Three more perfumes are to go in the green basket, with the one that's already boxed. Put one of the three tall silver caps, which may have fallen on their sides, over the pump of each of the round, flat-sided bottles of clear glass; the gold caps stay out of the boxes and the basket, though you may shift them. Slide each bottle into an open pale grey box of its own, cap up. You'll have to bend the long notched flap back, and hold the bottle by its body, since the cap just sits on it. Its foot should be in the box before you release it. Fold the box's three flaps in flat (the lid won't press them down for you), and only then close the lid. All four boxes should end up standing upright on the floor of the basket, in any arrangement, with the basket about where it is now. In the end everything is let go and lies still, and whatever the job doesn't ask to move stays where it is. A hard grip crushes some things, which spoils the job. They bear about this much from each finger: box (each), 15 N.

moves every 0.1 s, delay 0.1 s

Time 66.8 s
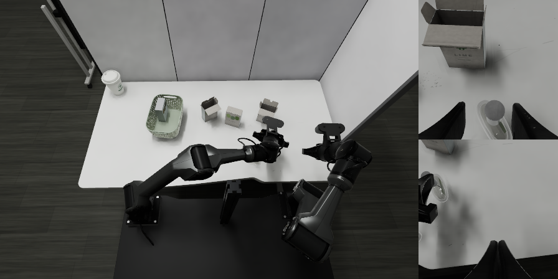C561 R596681339509585553600494493000 L565707373527565571593502463040

L480479512496507503500
R493506508499498501500 L478485514496508503500
R491507510 L486493506497506502500
R486514518498497500500 L481494508496509503500
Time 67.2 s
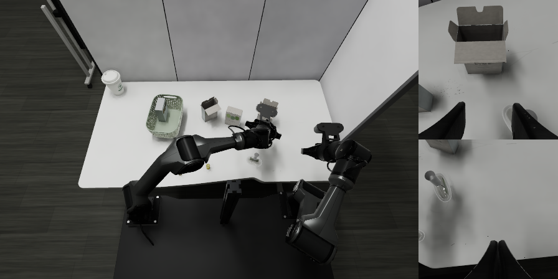C561 R594682340507585552600495495000 L556701378529569566590504456040

R484519523497497500500 L475492514495509503500
R488516520 L480492510496508502500
R487517522499498499500 L476493515496508502496
R483519525498496499500 L472496516496509502500
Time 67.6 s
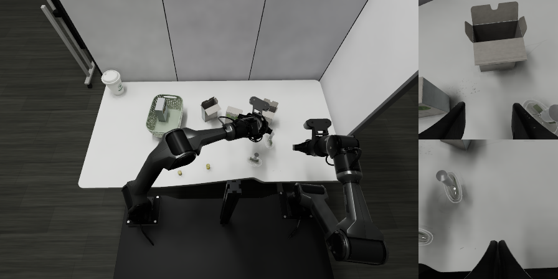C561 R589687346503587549600496500000 L549699383531574560586505449040

R478523529497494500500 L469498517495512503500
R485517521499496500500 L477497513497509501500
R484517521499496500514 L477497514497509502490
R482519523498495500510 L474497515496509502490
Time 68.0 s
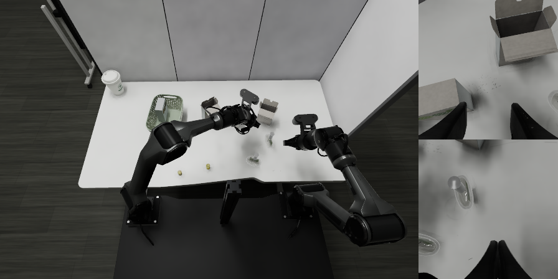C561 R583693353500589545600497505002 L539699389533578553581506441036

R477522527497493500507 L469498517495512503494
R484515521500495500500 L477497513496508501500
R486510520501496500520 L476497513497508502490
R485510520501495500520 L473498514496509503490
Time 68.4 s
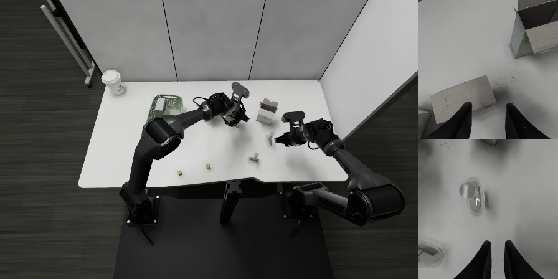C561 R577700359498592539599498511016 L530700395535582546574505433027

R483512522500495501511 L468498516495511504494
R487508516501496501500 L476497512496508502500
R487507517501496501522 L476495513496508502489
R484509518500495501522 L474496515495509502489
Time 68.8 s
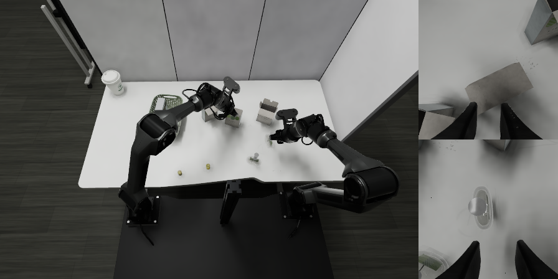C561 R573704364496593537599498514036 L520700401536585539568505426018

R482511520499494501511 L472497516495510503494
R485508516500495501500 L477501513496508503500
R491503510501497501500 L481502510496507503490
R495500505 L484502508496506502490
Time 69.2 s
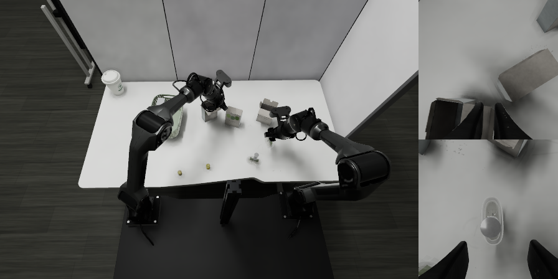C561 R569708369494594534598499518052 L511699407536588532561504421005

R496498503 L486501506496506501500
R497498503 L488501506496505501500
R497498503 L490501505497504501500
R497498503 L493501503497503501500
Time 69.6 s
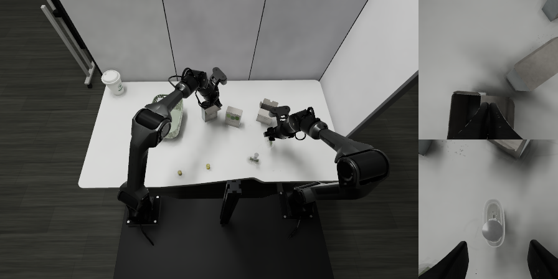C561 R569708369494594534598500519052 L506699410535589527556503417000

R497499502 L494501502497503500500
R498499501 L495501502498503500500
L495501502498503500500
L495501502498503500500
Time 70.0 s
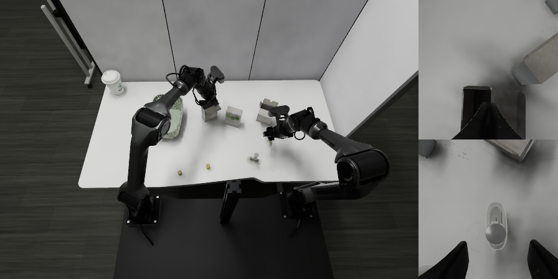C561 R568707370493593535598500519052 L503699411535590525553503415000

L498500500
hold
L502500498
L502500498
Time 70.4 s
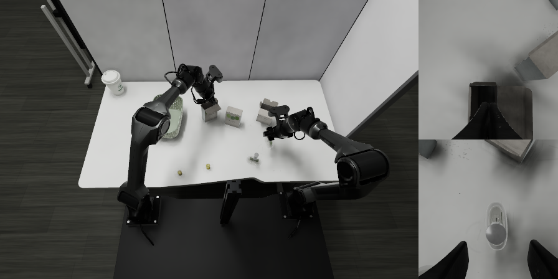C561 R568707370493593535598500520052 L501699412535591523552502415000

L502501497
L502501498
L501501498
hold
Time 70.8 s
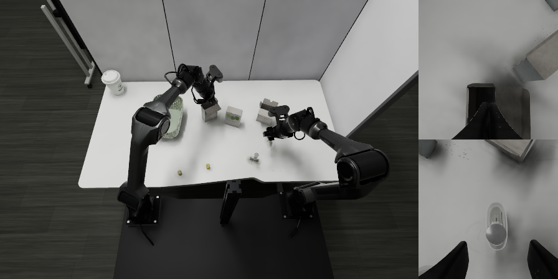C561 R568707370493593535598500520052 L502699412536591523552501414000

hold
hold
R500515503501499500491 L500512501
R499529505501499500491 L500523502499499500500
R500533505500499499494 L500525504
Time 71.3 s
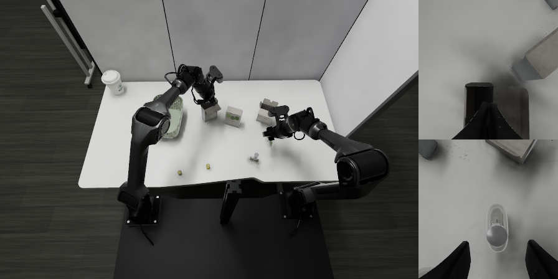C561 R568709371492593536598500520046 L502700411536591522551500414000

R500534506 L500526505
R500532508500499499500 L500525505
R500531509 L501516505
R500529509 L501509504
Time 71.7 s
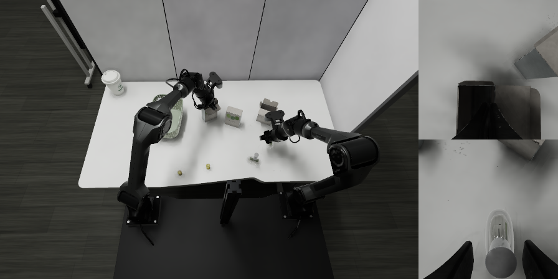C561 R567720373492593536598500522043 L502709411535591520552499414000

R501519506 L501502503
R502511502 L501500503
R503505500 L500500504501500500514
R504504499 L500499504501500500508
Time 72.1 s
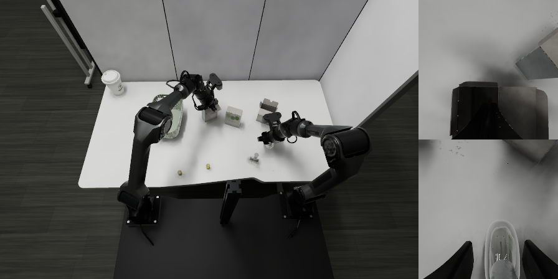C561 R566725375492593537597499522043 L502711412535591521552499415001

R504504498 L499499505501500499514
R504504498 L499498505501500499509
R503504498499500500478 L499497505501500500506
R502502499499500500478 L499497505
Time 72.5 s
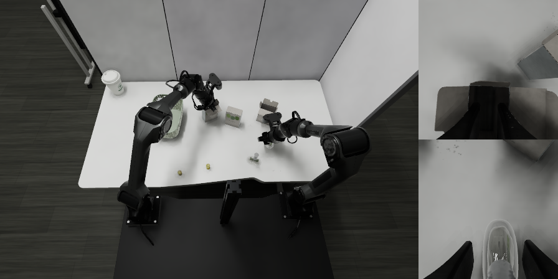C561 R567725375492593537598499522038 L501711412536591521552499415015

R501486502499496500488 L500498504
R500471504499493500493 L499498502
R499469504500493500493 L499498502
R497459510502487501493 L499481501
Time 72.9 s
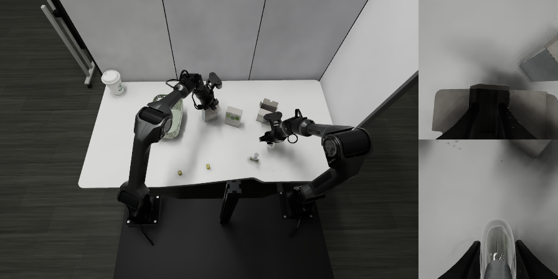C561 R567723374492594533596499527028 L502711413536591521552500414015

R498452514502482500490 L499465500
R498445516502476500490 L500456498
R497442515502475501490 L501453497501500500500
R496447515501476501490 L509468485502505499500
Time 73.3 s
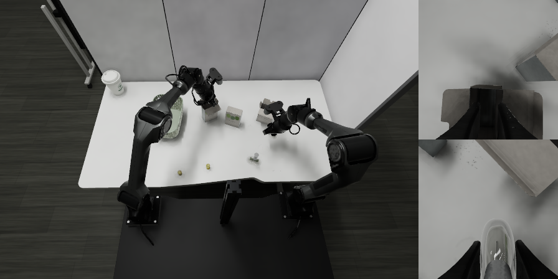C561 R567710379486594532589499545028 L502702413536591520551499414015

R496451515501477501490 L516484473501510500500
R496460512501481501490 L519495470501511500500
R496471515500483501490 L525501467501513499500
R496478518499483501490 L527502466502514498500
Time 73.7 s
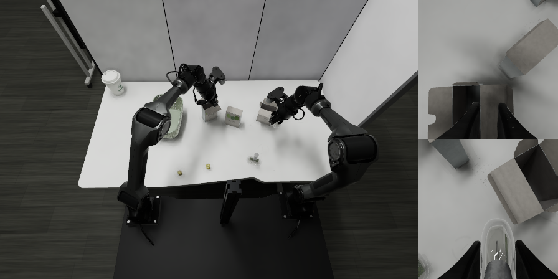C561 R567696385478593529576498564028 L505698406537592517544499410015

R495479523500483501490 L529502464502515498500
R496483516500488501490 L522499474502511498500
R496489517500488502490 L522499474502511498500
R495493521500486502490 L522500471502512498500
